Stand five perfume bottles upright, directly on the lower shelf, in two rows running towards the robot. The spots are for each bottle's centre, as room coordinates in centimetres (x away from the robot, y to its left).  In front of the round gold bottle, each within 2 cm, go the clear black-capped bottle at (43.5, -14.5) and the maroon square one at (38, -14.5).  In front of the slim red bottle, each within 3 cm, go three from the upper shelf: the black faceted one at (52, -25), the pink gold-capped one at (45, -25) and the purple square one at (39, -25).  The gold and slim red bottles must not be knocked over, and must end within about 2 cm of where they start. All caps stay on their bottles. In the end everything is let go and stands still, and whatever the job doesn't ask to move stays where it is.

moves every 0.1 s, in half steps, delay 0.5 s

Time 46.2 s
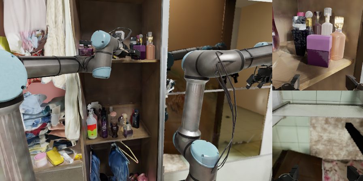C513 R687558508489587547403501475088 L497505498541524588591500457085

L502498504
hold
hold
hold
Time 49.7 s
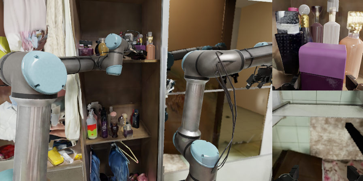C513 R687558508489587547403501475088 L509507525544524587589500455085

L500500500500500500460
L500500500500500500460
L500500500500500500460
L501488494
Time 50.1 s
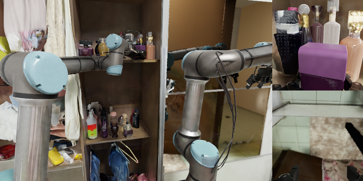C513 R687558508489587547403501475088 L509507525544524587589500455072

L499474488
L497454460
L494434431500498500490
L491418401
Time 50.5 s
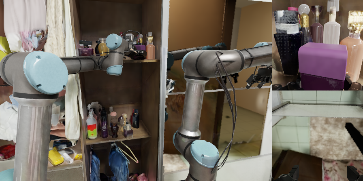C513 R687558508489587547403501475088 L509507525544524587589500455072

L490410383500496500490
L489410377
L489414377500496500490
L490422389
L491430401500496500490
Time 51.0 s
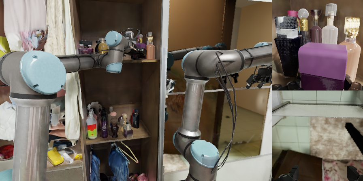C513 R687558508489587547403501475088 L509503522543525587589500455072

L491442421
L494454435
L494468455
L496478472
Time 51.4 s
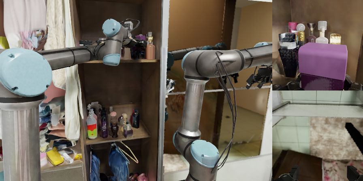C513 R687558508489587547403501475088 L508493508542525587590500457072

L497486484
L497490490
L499492494
L499492494
